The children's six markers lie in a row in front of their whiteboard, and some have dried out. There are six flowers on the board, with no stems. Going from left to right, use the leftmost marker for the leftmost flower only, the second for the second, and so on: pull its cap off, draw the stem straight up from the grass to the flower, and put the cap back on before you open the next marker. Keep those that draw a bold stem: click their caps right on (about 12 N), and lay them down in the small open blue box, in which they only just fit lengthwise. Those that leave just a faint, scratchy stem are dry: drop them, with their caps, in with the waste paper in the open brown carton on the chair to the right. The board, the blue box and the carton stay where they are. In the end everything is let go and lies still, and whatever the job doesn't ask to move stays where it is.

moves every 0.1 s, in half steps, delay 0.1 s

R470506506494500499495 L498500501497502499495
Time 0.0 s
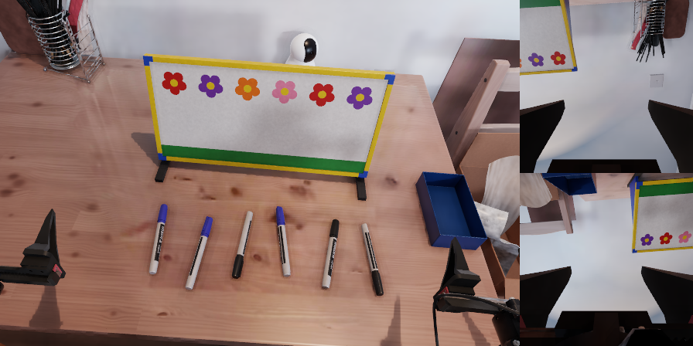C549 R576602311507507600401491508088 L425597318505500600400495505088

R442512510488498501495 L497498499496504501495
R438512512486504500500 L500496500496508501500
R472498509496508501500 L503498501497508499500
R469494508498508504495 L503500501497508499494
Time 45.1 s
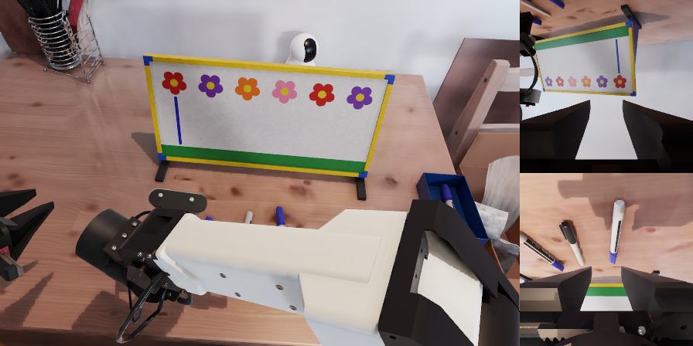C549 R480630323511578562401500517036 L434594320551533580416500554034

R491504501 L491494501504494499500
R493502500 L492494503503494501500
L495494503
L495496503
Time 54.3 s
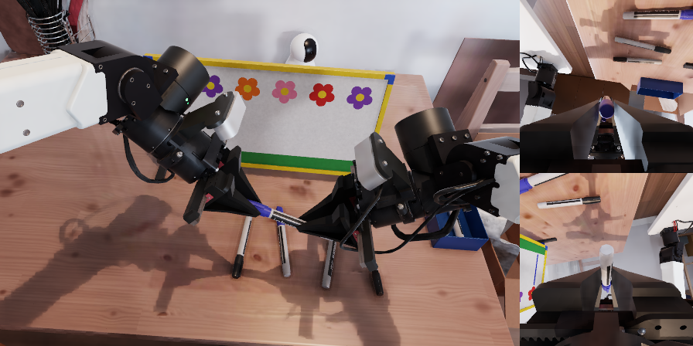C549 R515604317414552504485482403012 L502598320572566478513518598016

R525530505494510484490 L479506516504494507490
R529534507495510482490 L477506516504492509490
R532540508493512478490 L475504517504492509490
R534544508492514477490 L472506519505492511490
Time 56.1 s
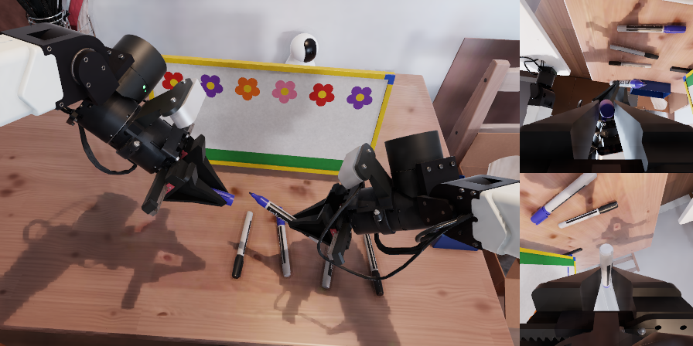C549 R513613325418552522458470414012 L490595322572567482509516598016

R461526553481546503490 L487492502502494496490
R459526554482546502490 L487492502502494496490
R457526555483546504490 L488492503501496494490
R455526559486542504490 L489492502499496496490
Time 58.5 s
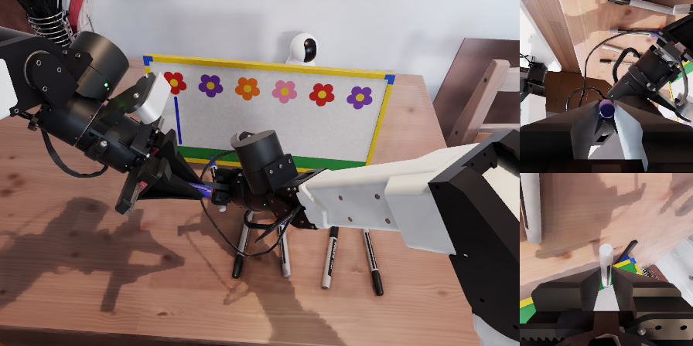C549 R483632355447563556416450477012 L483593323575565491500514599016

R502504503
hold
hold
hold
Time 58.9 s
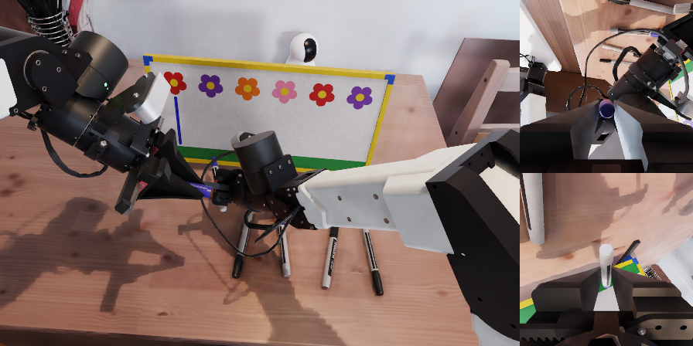C549 R483633356448564557416451478012 L483593323575565491500514599016

R502508513
R503518527
R505520526
R503512519
R499488513
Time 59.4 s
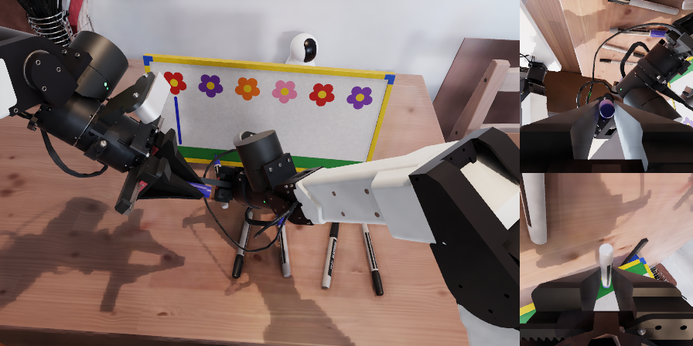C549 R484636360449564557416450480012 L483593323575565491500514599016

R501472512
R504448514
R507430517
R507446514
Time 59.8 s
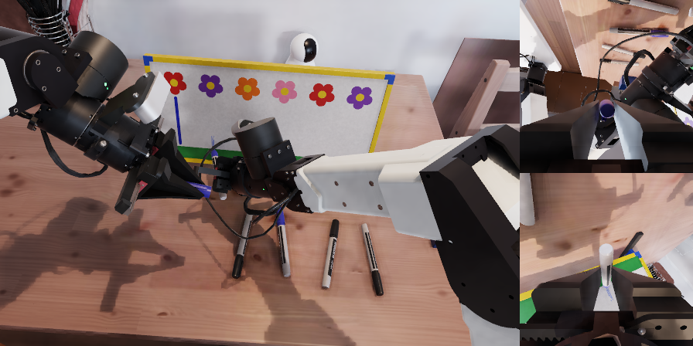C549 R483629362447563557416450479012 L483593323575565491500513599016

R509450513
R509444513
R509450513
R507446514
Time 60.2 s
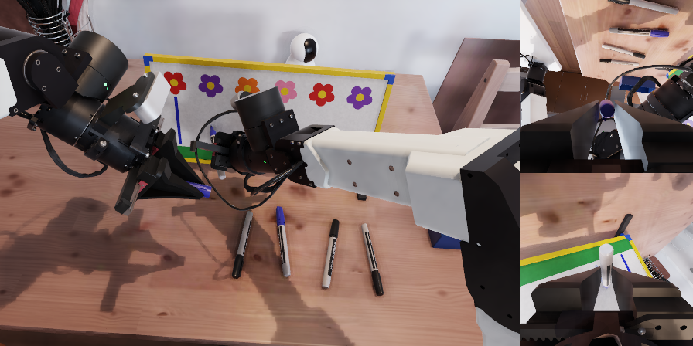C549 R483618364447563557417449479012 L483593323575565491500513599016

R508442516
R509454513
R512454514
R510448515
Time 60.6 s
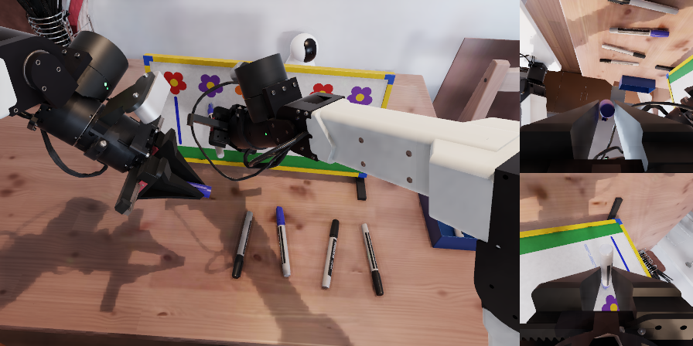C549 R483608366447563557417449478012 L483593323575565491500513599016

R508452504
R509468492
R517488460501494497490 L506500498
R519494435503486498490 L511502498500504500490
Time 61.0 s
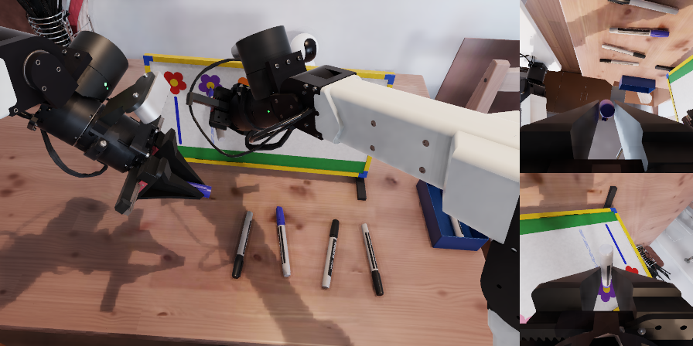C549 R484600366448563557416450479012 L483593323575565491500513599016

R514496442504486499490 L511502498
R523502448510478501490 L511504498498504501490
R539510447513472498490 L512506497497504502490
R537506458512474499490 L511506498
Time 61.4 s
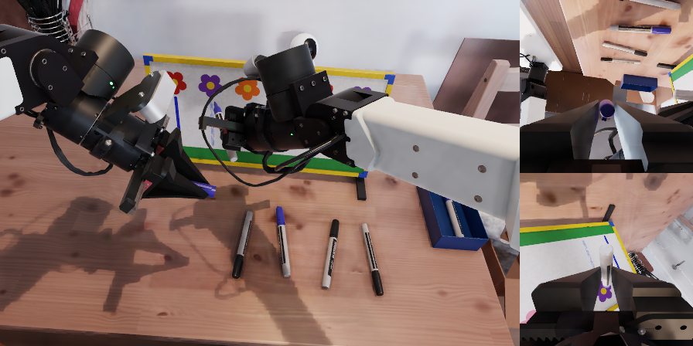C549 R489600355443562554418451469012 L485592323575565490502513599016

R534502458513472498490 L511508498497504502490
R541506449514468500490 L511508498
R535506455512470499490 L509508496497504502490
R535506455513470498490 L511506498497504502490
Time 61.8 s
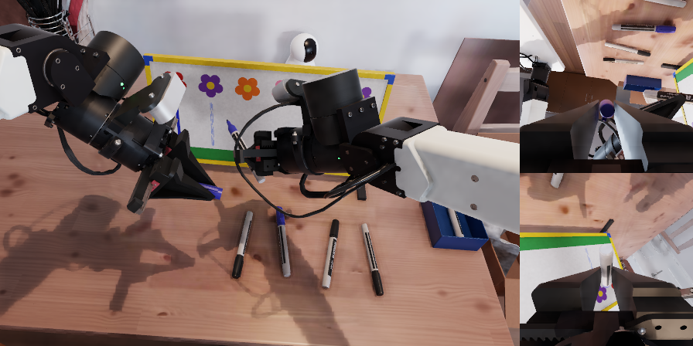C549 R498602346435558548424454453012 L487593322575565487504514599016

R540508445516466499490 L512506497497506502490
R532506455512472499490 L511506495
R528504460514468500490 L511508495497504502490
R531506453516462499490 L512508497497506502490
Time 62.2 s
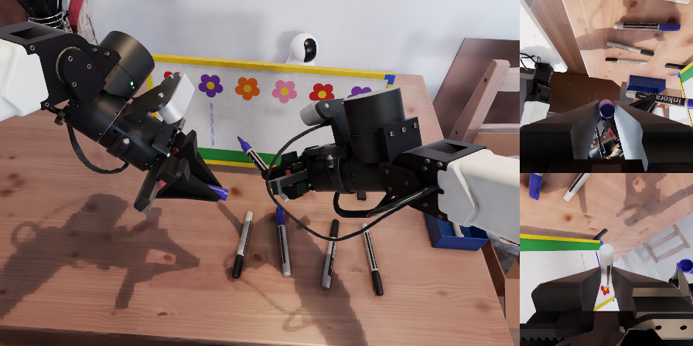C549 R505603338427555541434459437012 L489594322574565485507515599016

R538510446516458499490 L514508496498506504490
R539508443516456499490 L516508494498506504490
R538510441518454498490 L514508496498506504490
R534510443516456499490 L511510498496506505490
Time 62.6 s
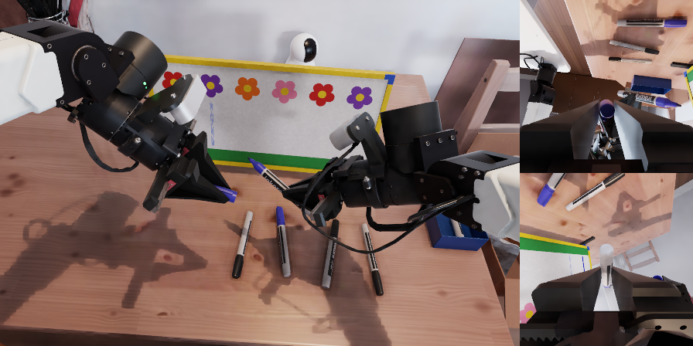C549 R512604330420553529450467420012 L492594322573566482511516598016

R522506457510468501490 L506510498498504504490
R518504462508474502490 L507510496
R517502465508476502490 L507508496
R518502466506478501490 L508510497
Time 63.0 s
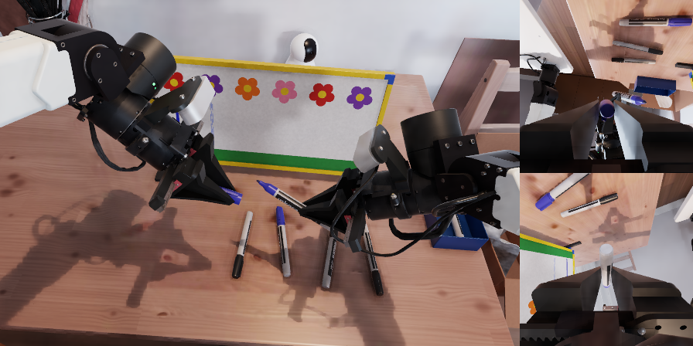C549 R517606324417552518465475410012 L493594321572566479513517598016

R513502470504480502490 L504508499
R509498474504484502490 L504510499
R505494475505484504490 L504510499
R502492474505482504490 L507510500
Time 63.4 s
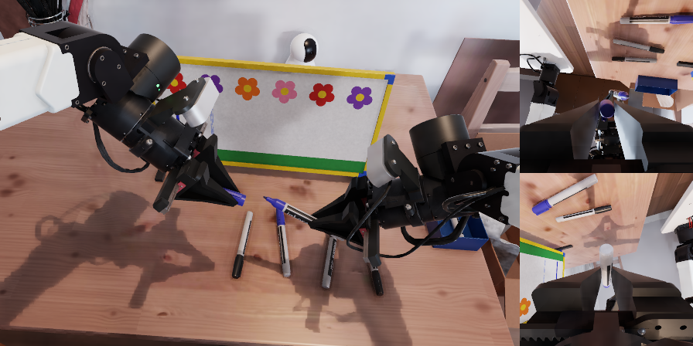C549 R520607320416553511474478406012 L495595321573566479513517598016

R501492476505482504490 L509512499
R499492474505482504490 L509512499
R499492481502486503490 L504512499
R498492487499492506490 L500510500
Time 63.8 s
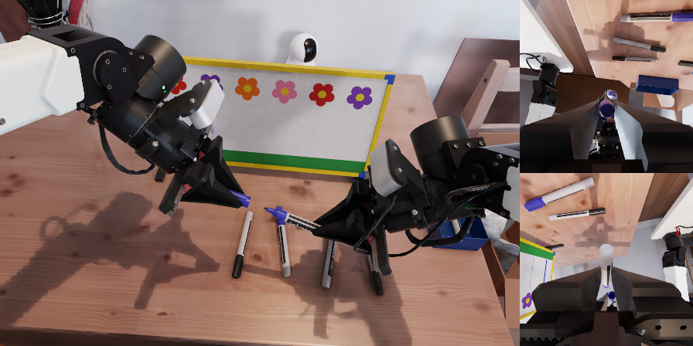C549 R521607317416554506483483403012 L496595321573566479513517598016

R498494489499496506490 L498510501
R498492489497498507490 L500508500
R499494491496498505490 L500508500
R499494491496498505490 L500508500
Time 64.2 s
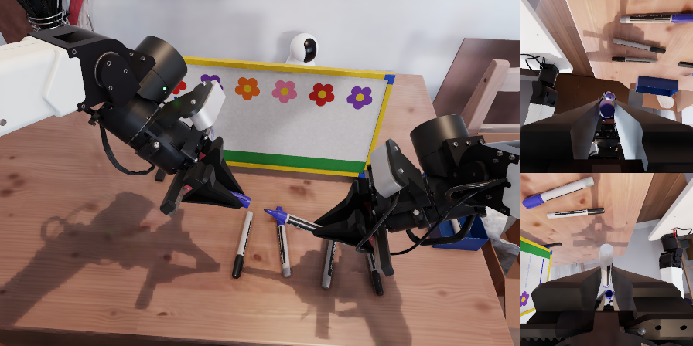C549 R521606317415553505484483403012 L496596321572566479513517598016

R497496492 L500504500
R499498496
hold
hold
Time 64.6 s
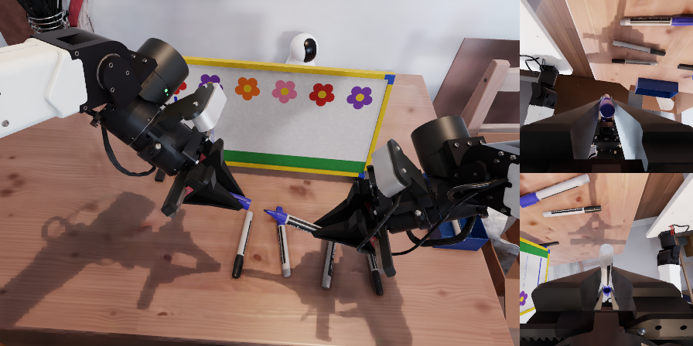C549 R520606316414552503485482403012 L496596321572567479513517598016

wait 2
R497498499 L503502501
R494498502 L504504499
R489496502 L509506499
R486494504 L512506497
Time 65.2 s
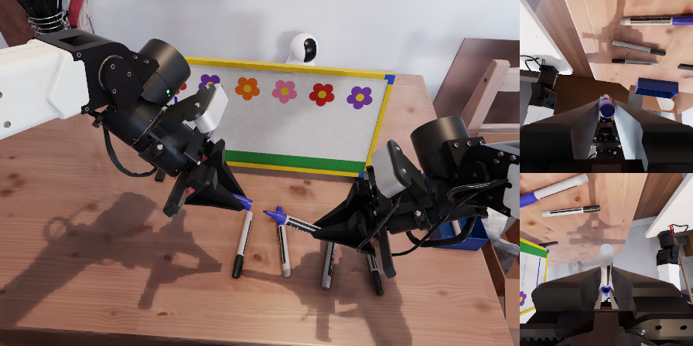C549 R520606316414551503486482403012 L497597321572567479513517598016

R484494506 L513506498
R484492508 L513506498
R487492506 L510504501
R487492506 L509504503
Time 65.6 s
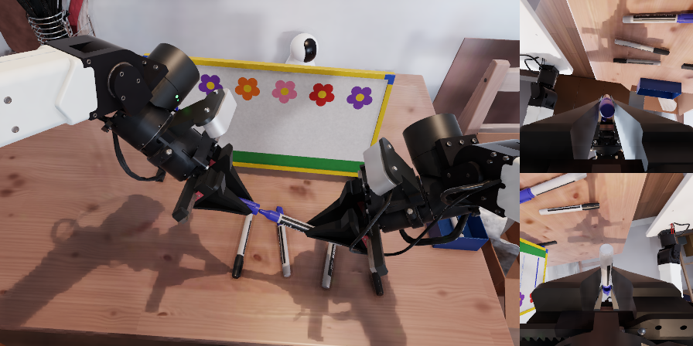C549 R518605316415552503485481403012 L499598320571567479513518598016

R484490506 L513504501
R486490504 L510504501
R491492504 L506500501
R493494504
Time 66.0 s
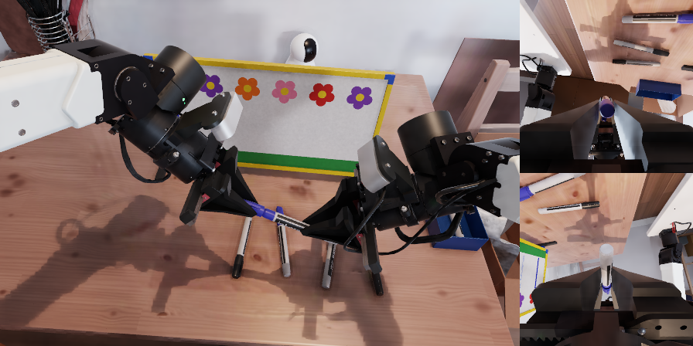C549 R516605316415553503485481403012 L500598320571567479512518598016

R495492503
R494492502
R494492502
R494492502
R496494501
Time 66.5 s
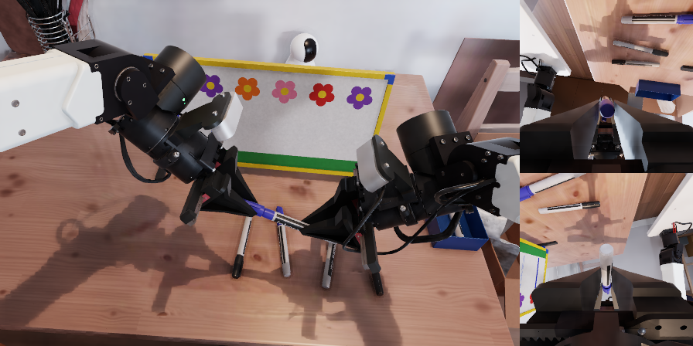C549 R516605317415553503484481403012 L501599320571567479512517598016

R497494499
R499496498
hold
hold
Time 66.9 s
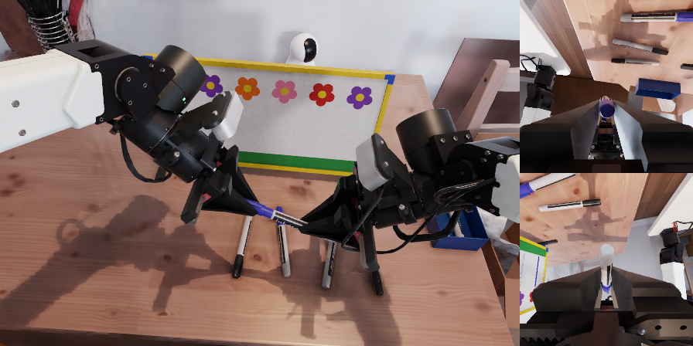C549 R516604317415552504485481403012 L501598320571567479512517598015

hold
R489488498502496506490 L508500494499502498490
R477478498504494509490 L518502491498504497490
R473472496504492514490 L521500488497506495490
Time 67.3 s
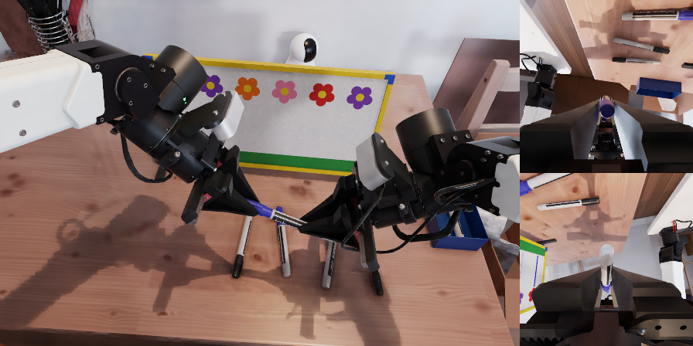C549 R515604317414552503485481403012 L501598320572566479512517598015

R471466496507490517490 L523498484496506493490
R467456493510486522490 L527496480496508491490
R461450492509484525490 L531494477496510491490
R465452490509486525490 L529492478498510489490
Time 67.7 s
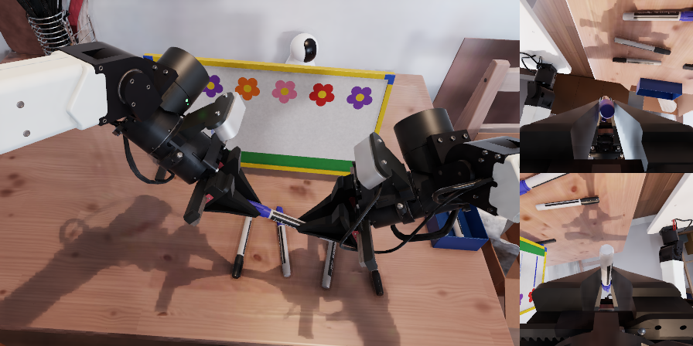C549 R515604317414551503485480403012 L502599320572566478512519597015

R465452490509486525490 L529492478498510489490
R475464495508488519490 L522494486500508493490
R483476497505492511490 L515496490499506496490
R483476497505492511490 L515496490499506496490
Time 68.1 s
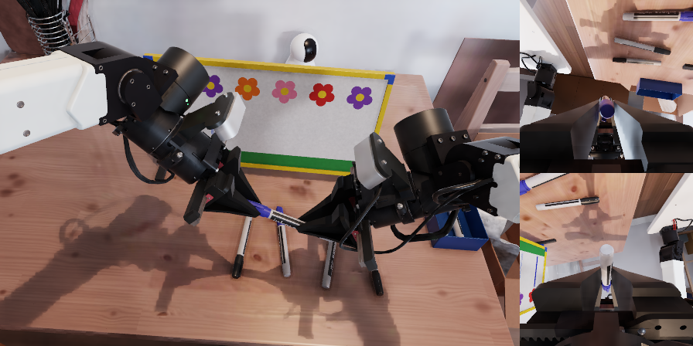C549 R515604317414551503485480403012 L502599320572566478512519597015

R490484499504494507490 L510498493501504497490
R496492501505498504490 L505500497502502499490
R498498501504498502490 L502500499
R502502503503500498490 L498502501503500501490
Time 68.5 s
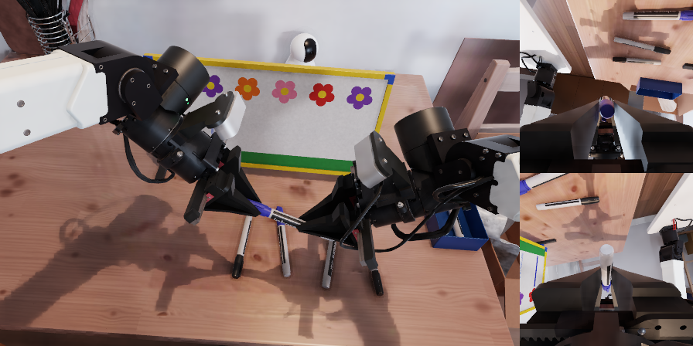C549 R515604317414551503485480403012 L502598320572566478512519597015

R506506501502500496490 L494502502
R508510502501502494490 L491502504502498503490
R511514502502502492490 L488502508503498505490
R515518504501504490490 L485502510503496505490
